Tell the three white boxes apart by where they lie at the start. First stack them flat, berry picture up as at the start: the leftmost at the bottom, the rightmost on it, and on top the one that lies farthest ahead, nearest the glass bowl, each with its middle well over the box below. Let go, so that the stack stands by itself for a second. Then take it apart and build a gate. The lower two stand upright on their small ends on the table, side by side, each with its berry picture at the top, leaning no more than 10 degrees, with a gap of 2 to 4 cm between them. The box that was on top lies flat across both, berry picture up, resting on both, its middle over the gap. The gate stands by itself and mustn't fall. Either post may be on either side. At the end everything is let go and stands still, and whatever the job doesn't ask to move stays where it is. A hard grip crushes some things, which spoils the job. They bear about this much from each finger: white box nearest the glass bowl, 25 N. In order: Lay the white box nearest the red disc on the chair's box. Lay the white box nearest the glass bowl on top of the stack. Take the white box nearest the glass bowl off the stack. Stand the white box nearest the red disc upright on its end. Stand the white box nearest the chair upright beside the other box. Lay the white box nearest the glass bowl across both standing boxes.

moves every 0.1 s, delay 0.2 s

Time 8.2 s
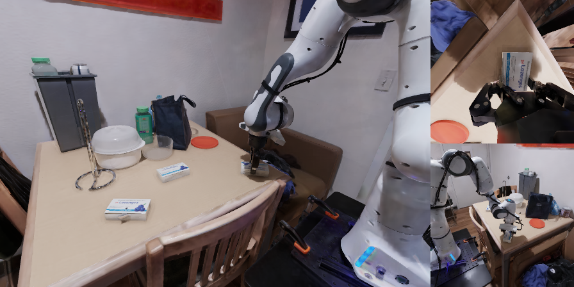C524 R548617443500600500491500400059e586465377

R500501500500500500489
R500501500500500500489
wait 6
R496492498500506500490
R492483496500512500490
R476480485500523500490
R461478474500532499490
R447481464500539499490
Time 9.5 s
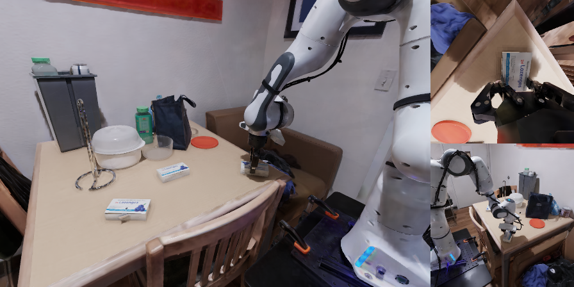C524 R547616442500600500482500402059e585464375

R440484458500544499490
R439487457500546499490
R440489459500547499490
R441489462500548499490
R440489464500548499490
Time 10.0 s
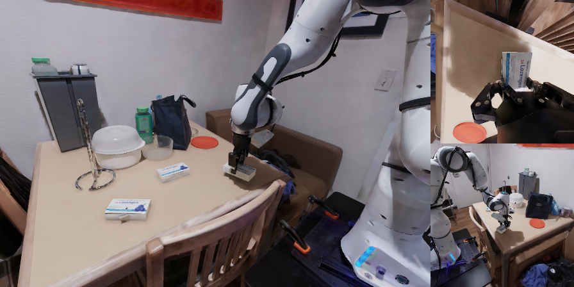C524 R525611426499600500436500423059e581463367

R438490465500548499490
R437491465500548498490
R436493466500548498490
R435496467500549498490
R434498468500549498490
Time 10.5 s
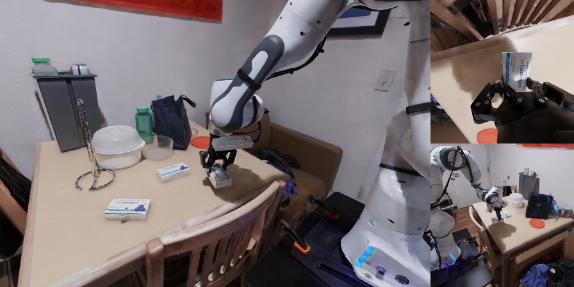C524 R503606410499600499404499471059e575463359

R434499468500548497490
R433499468501548497490
R432499468501548497490
R431500467501548497490
R430500467501548497490
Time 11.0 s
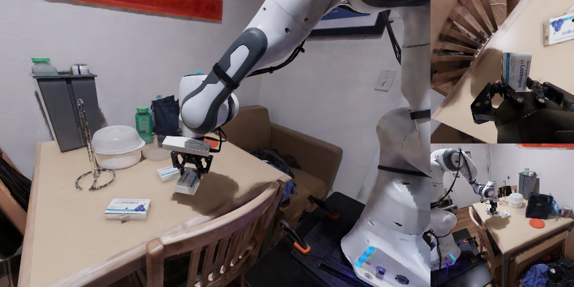C524 R483603396499600499403499524059e567467352

R431500468501548497490
R431500469502547497490
R436501472502543497490
R440502475502539497490
R450505480502533498490
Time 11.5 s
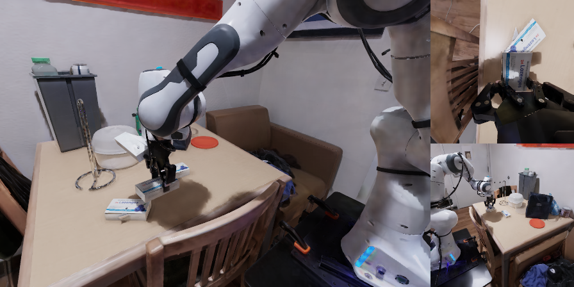C524 R458600379499600497436501577059e556475344

R457508485502528498490
R469514492503521498490
R478518497503516498490
R486515500502510498490
R490511502502507498490
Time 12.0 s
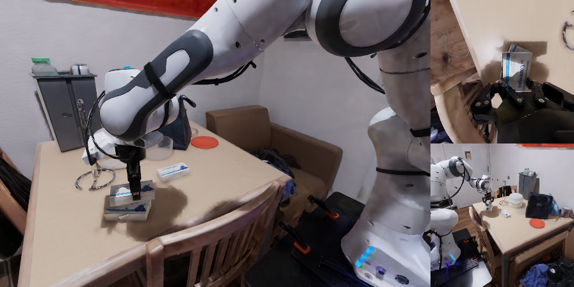C524 R446601372499600498462502592059e549482340

R492506502502504498490
R493502501502503499490
R494501500502503499490
R495502500502503499490
R496503500
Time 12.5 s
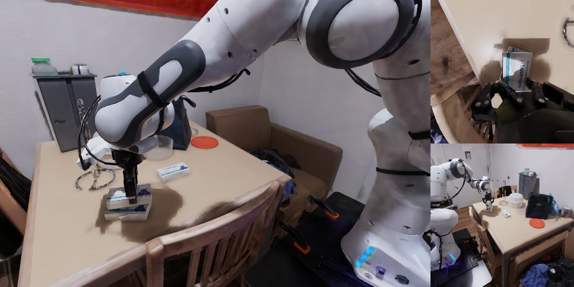C524 R444604372499600498467501595059e546485339

R496503500
R498503501
R499501501
hold
hold
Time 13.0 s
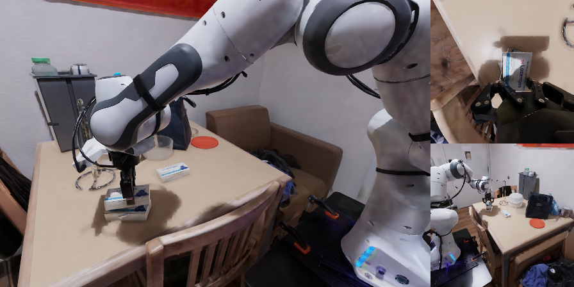C524 R443605372500600500469500595059e545487338

R501498500
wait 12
R501503499
R501507499
R501510499
R500512499
R499514500
R498516500
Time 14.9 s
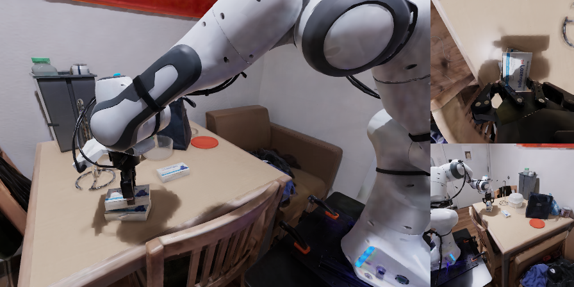C524 R443605372501600500470500595059e545487338

R497516501
R495515502
R494512503
R493510504
R493509504
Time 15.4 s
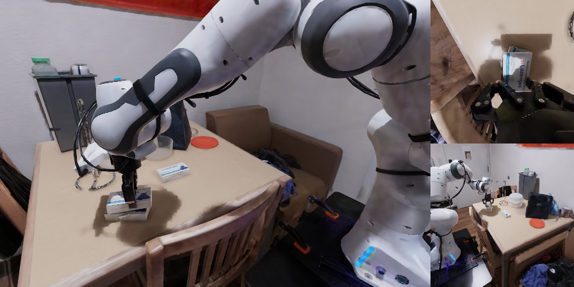C524 R445607372502600499470501595059e545488338

R493509503
R493508503
R495506502
R496503501
R497500501
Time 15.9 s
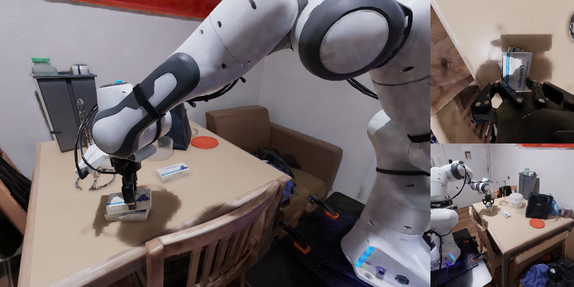C524 R444610372501600500470500595059e544489338

R497498500
R498498500
hold
hold
hold
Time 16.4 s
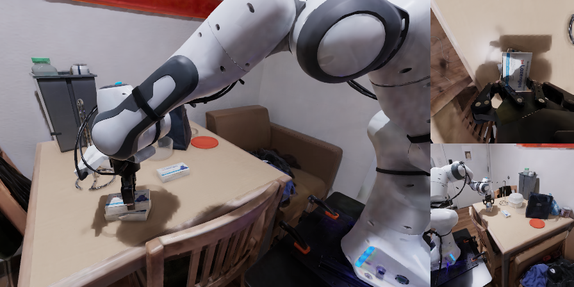C524 R443610372500600500469500595059e544489338

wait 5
R501500500499500499529
R501500500499500499529
R501500500499500499528
R501500500499500500520
R501500499500500500511
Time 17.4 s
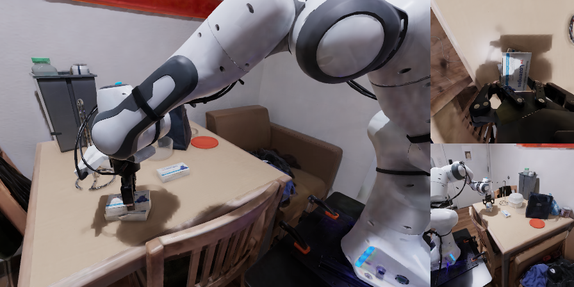C524 R443610373500600500469500595077e544489339

hold
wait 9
R502486503500498500500
R503472506500496500500
R510469526500493500500
R518468545500490499500
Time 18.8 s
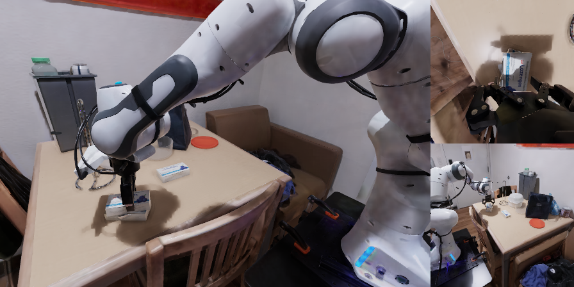C524 R443609372500600499469501595088e544489339

R526476562500489499500
R532486570500488499500
R534492572499488499500
R534495569499487499500
R532495567500487499500
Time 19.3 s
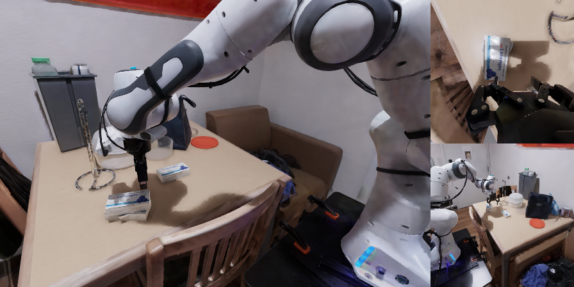C524 R448602394500600500457500590088e546486346

R530494565500487499500
R527494558500488500500
R524494553500489500500
R518494543500491500500
R513494535500492500500
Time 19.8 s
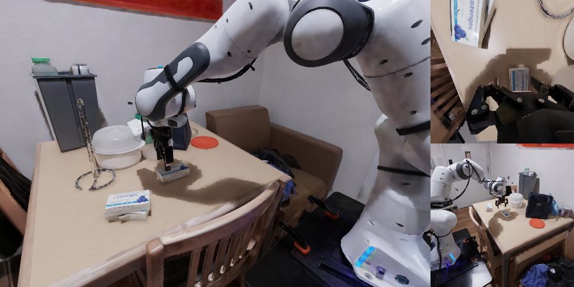C524 R459602419501600499445501583088e548485356

R507494523500494500500
R503495515500495499500
R500496508499497499500
R499497504
R498498503
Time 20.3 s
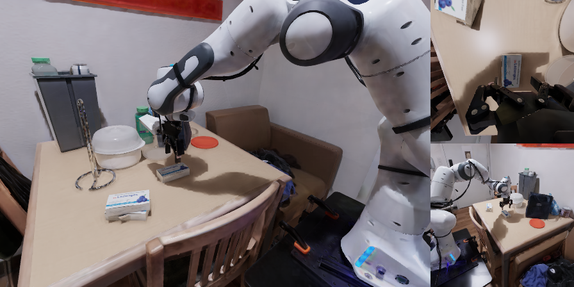C524 R463601428500600499440501580088e549485361

R499498503
R499499503
R499499504
R499499504
R499499504
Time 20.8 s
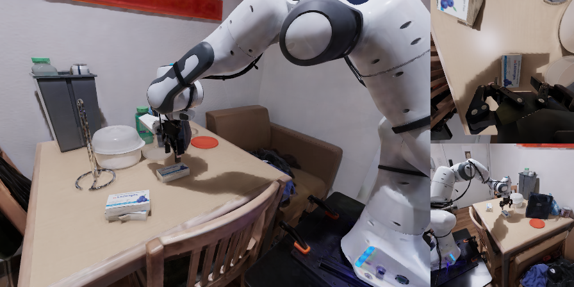C524 R463601428501600499440501580088e549486361

R499500502
hold
hold
hold
hold
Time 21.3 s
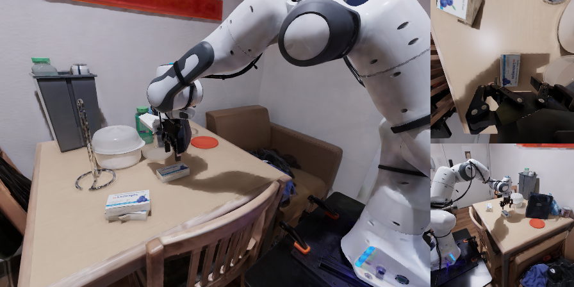C524 R463601429501600499439502579088e549486362

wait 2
R501511498
R502521497
R502521497
R501524498
R500524499
R499522499502501503500
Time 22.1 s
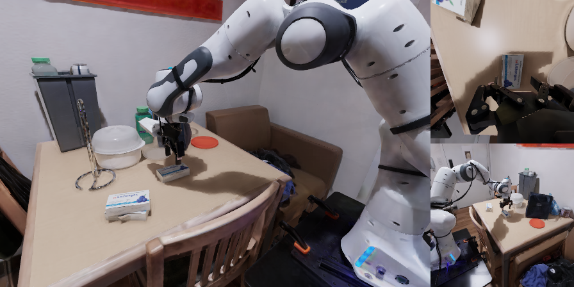C524 R464606428503600498439504579088e548488363

R499520499501501503500
R499514499501501503500
R499511499500502503500
R499510499500502504500
R499510499500502504500
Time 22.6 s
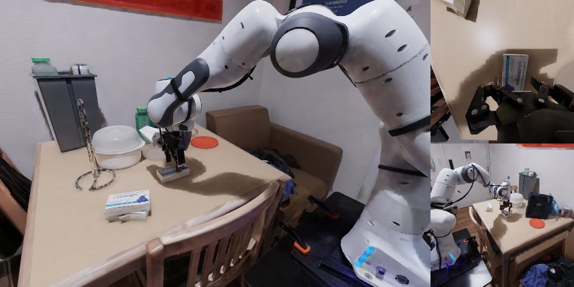C524 R464612428504600500438503578088e546491363

R499511499500502504500
R499512498500501503500
R499511498500501503500
R498508499500501503500
R498505499500501504500
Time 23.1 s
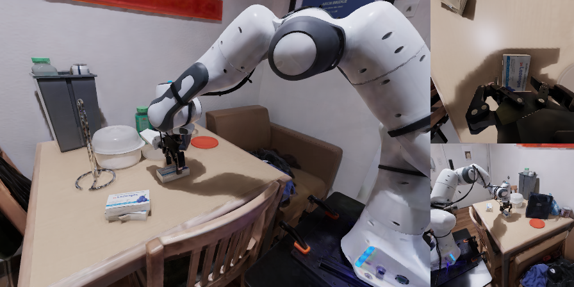C524 R464615428504600500438503579088e545492363

R498503500500502504500
R498501500500502504500
R499501499500501503500
R499501499500501503500
R500501499
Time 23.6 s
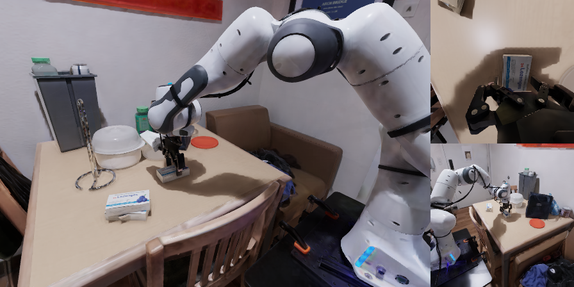C524 R464616428503600500439502579088e545493363

R501501498
R501500498
R501498498
R500497498
R500497498
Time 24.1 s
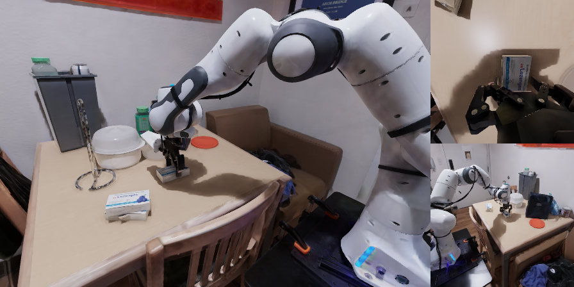C524 R463618428501600500439501579088e545493363

R500497498
R501497499
R501498499
R501499499
hold
hold
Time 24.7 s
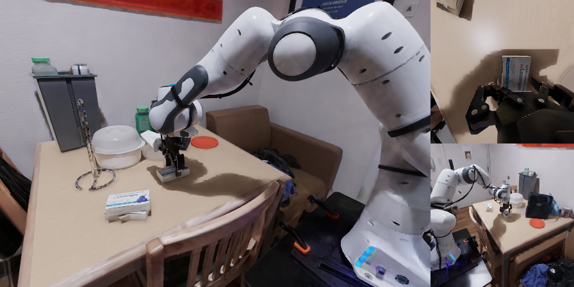C524 R463617428500600500439500579088e545492363

hold
R501500500500500500472
R501500500500500500472
R501500500500500500475
R500500500500500500484
R500500500500500500493
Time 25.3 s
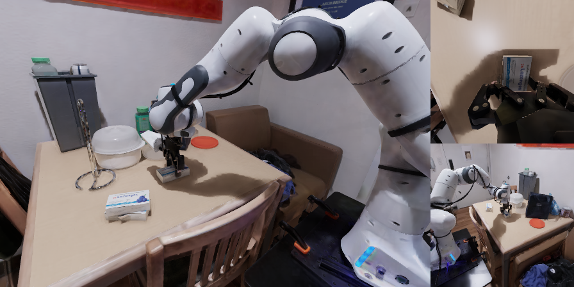C524 R464617427501600500439501579067e545492363

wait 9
R499486500500502500500
R499472499
R493458484500506500500
R488449469500509499500
R483455450500512499500
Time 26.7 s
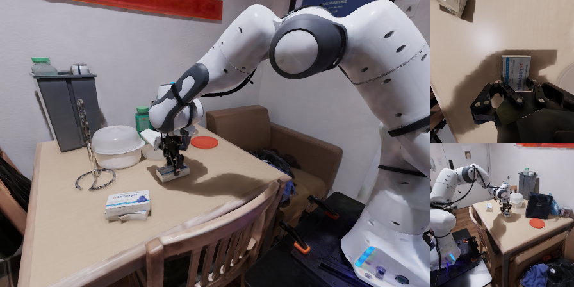C524 R463614427500600500439500579060e546491362

R480466438500513498500
R480477433500513497500
R481483434501513497500
R481485438502513497500
R480484440502513497500
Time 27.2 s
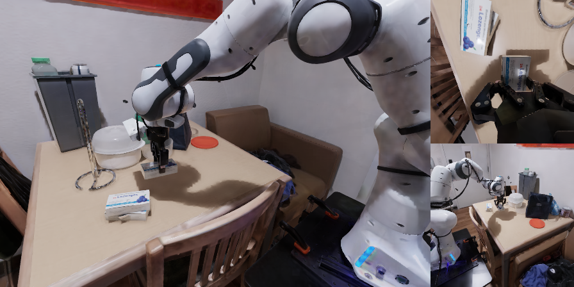C524 R452600404498600498450501586060e548484352

R480483443502513497500
R479481445502513497500
R480484454502512497500
R481487461503511498500
R486496477503509498500
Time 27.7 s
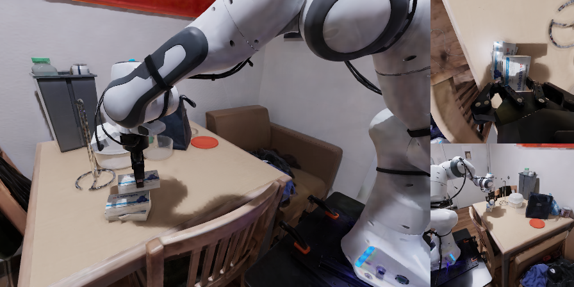C524 R444596378499600497461503592060e548483342

R490505490503507498500
R494507502503505497500
R495506508503504498500
R494504509503503498500
R494501508503503498500
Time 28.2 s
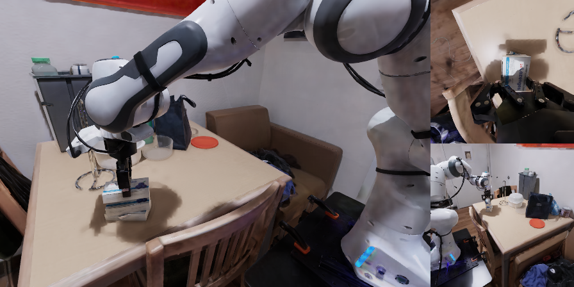C524 R442596370499600497467503594060e548483338

R493500508503503499500
R493500508503503499500
R494501507503502499500
R496501505
R497501503
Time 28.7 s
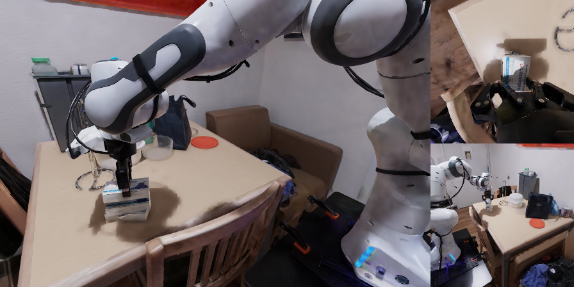C524 R441596371500600499469501595060e547484338

hold
hold
hold
R502499499
R502499499
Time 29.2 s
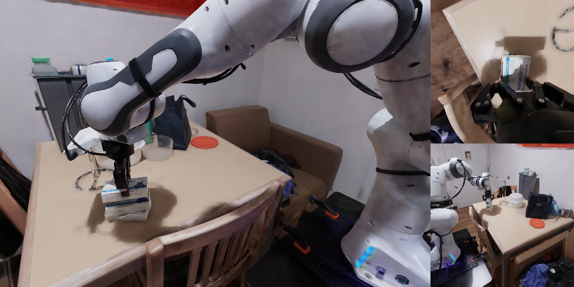C524 R440597372500600500469500595060e546486338

R502499499
R502499499
R502499499
R502499499
R502499499
R502499499
R502499499
R502499499
R502499499
R502499499
R502499499
R502503499
R501506499
R500509499
R499510499
R497512499
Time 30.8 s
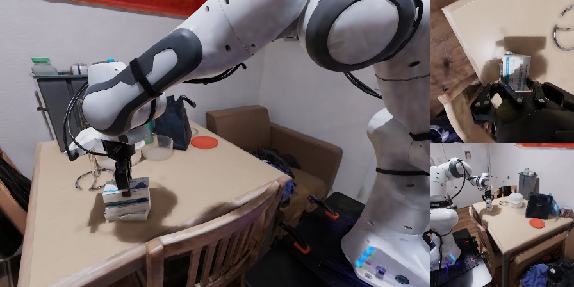C524 R441598372501600500470501595060e546486338

R496513499
R494513499
R493511500
R492510501
R491509502
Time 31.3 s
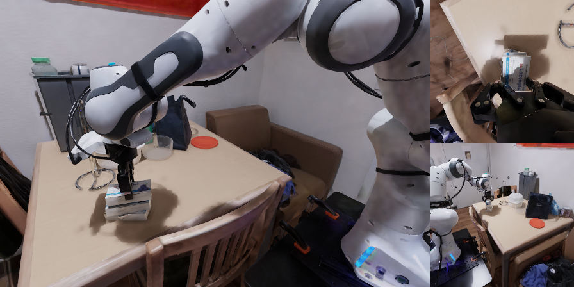C524 R443600371502600499470501595060e546486338

R491508502
R491508502
R491508502
R492507501
R494506500
R495503500
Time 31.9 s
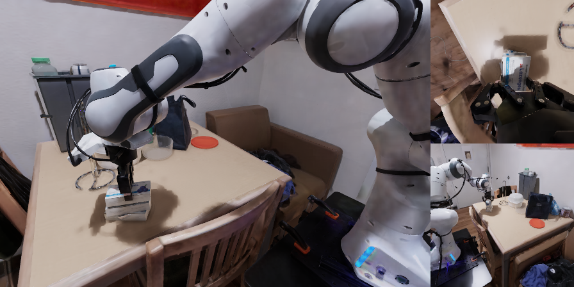C524 R442601372501600500470500595060e546486338

R495500499
R496498500
R497498500
hold
hold
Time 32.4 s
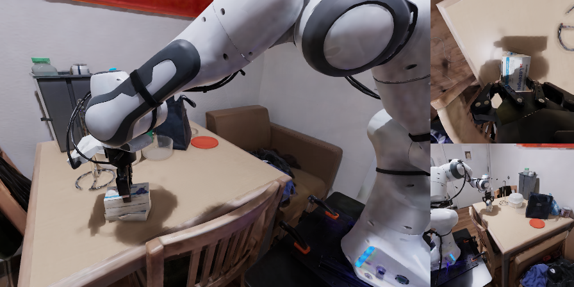C524 R441602372500600500469500595060e545487338

hold
hold
hold
hold
hold
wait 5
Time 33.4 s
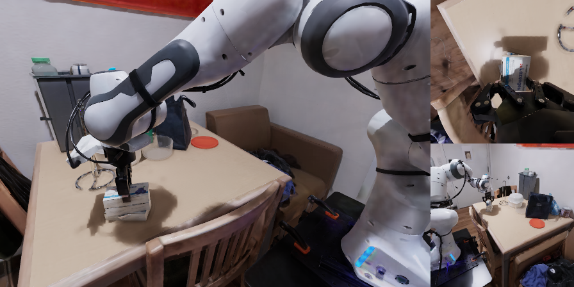C524 R441602372500600500469500595060e545487338

R500499500499500499528
R500499500499500499528
R500499500500500500525
R499501500500500500517
R500502499500500500508
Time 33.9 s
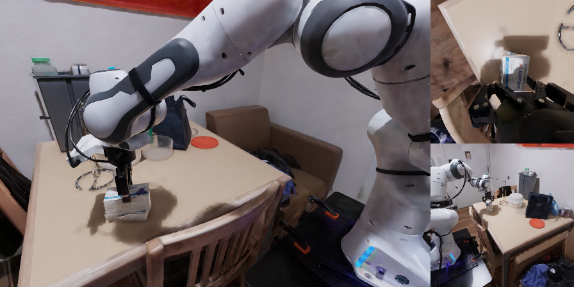C524 R441601372501600499469501595080e545487338

hold
hold
hold
hold
hold
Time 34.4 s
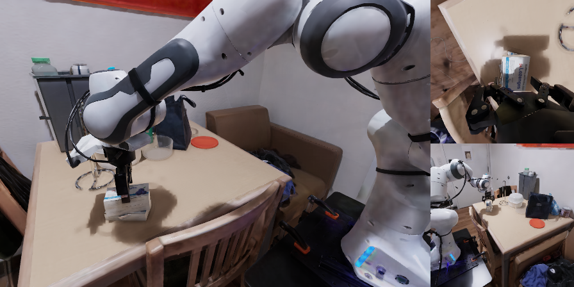C524 R441602371501600499469501595088e545487339

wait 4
R500487501
R499475501
R500463501
R504455501
R507462501
R509474501
R510486502
R510494502502500498500
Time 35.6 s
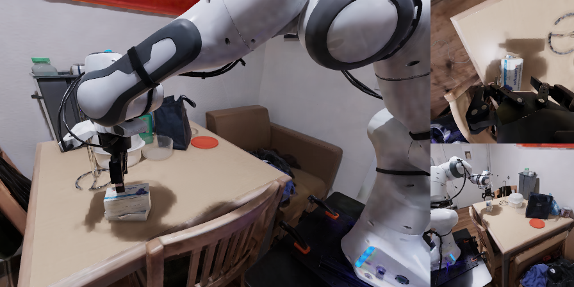C524 R438591371499600497469502595088e547485339

R510497503502500498500
R509497502
R508497500
R506496499
R504497498
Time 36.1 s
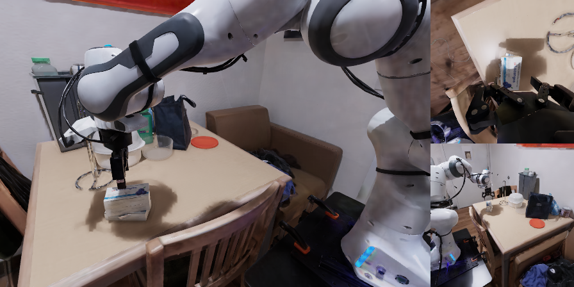C524 R439590372500600499468501595088e548484339

R502498499
hold
hold
hold
hold
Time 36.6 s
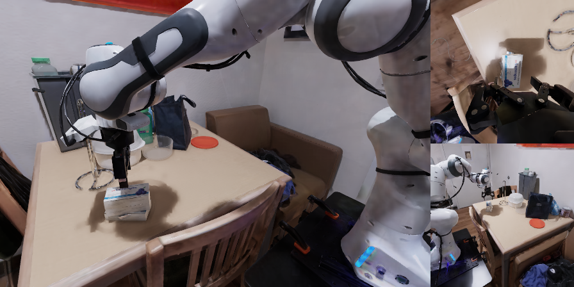C524 R441589372501600499469501595088e549483339

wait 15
R499510499
R499519499
R500519498
R500522497500499499500
R500520497
R500518497
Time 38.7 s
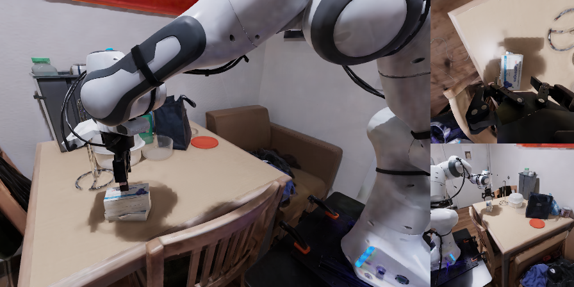C524 R441594372501600500469500595088e547484338

R499516497
R499514497
R499512497
R499511497
R499511496
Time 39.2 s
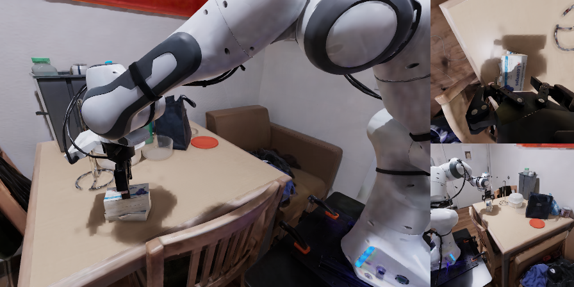C524 R441599372502600501468499595088e546486338

R499510496
R499508496
R499505496
R499503497
R499502496
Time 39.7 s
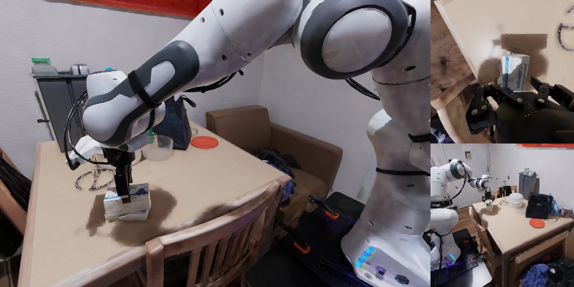C524 R441602372502600502468499595088e545488338

R500501497
hold
hold
hold
hold
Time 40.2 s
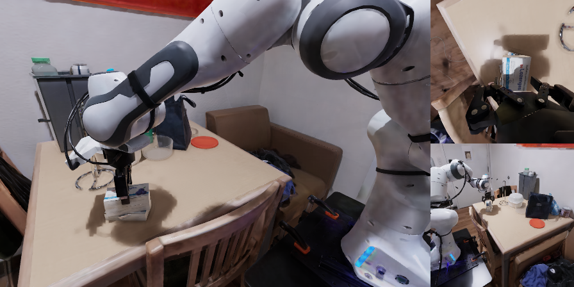C524 R441603371501600500469501595088e544488338

hold
R501500500500500500472
R501500500500500500472
R501500500500500500475
R501500500500500500484
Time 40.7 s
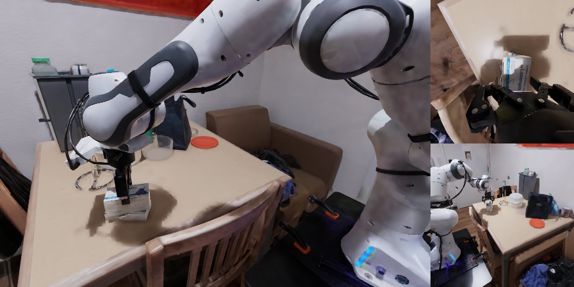C524 R441603371501600499468501595076e544488338

R501500500500500500493
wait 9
R502485504
R502470507500499500500
R507471530500497500500
R513475552500496499500
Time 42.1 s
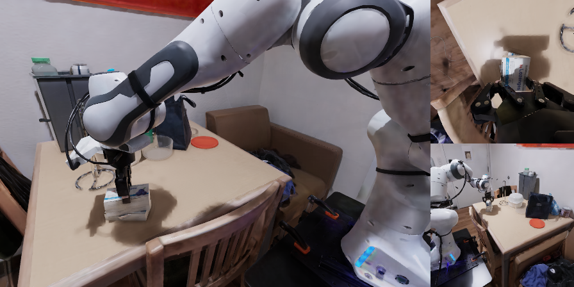C524 R440602371500600499468501595060e545488340

R519488570500496498500
R522498578500496498500
R521510576500495498500
R518517569500495498500
R510529550500496498500
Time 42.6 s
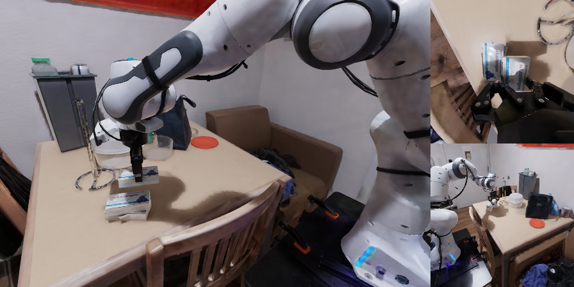C524 R445597395499600499464500593060e546486347

R502538534500496499500
R493538517501497499500
R489534507
R487522503
R487511502
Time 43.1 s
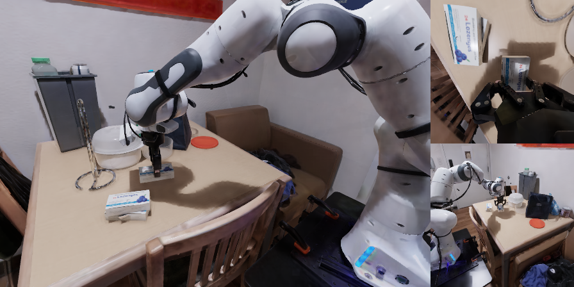C524 R451608409501600498461502592060e544490354

R488503503
R489499504
R490499504
R491500504
R493501503
